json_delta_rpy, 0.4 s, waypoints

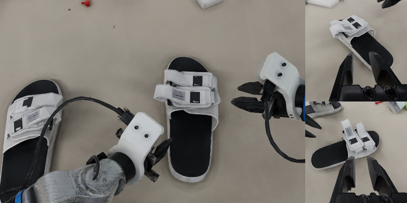R 358 -153 105, 43 69 -59, 85 -53 0, 24. L 301 -6 84, 60 -61 -52, -71 -70 1, 27. Camera 83 28 661, 45 -4 -89, -8 -100 0

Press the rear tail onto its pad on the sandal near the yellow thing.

{"right": {"position": {"x": -22.8, "y": -34.4, "z": 15.0}, "rotation": {"roll": 5.2, "pitch": -2.3, "yaw": -4.4}, "grip": 0.49}, "left": {"position": {"x": -2.2, "y": 31.5, "z": 16.0}, "rotation": {"roll": -2.2, "pitch": -2.7, "yaw": 10.1}, "grip": 0.44}}
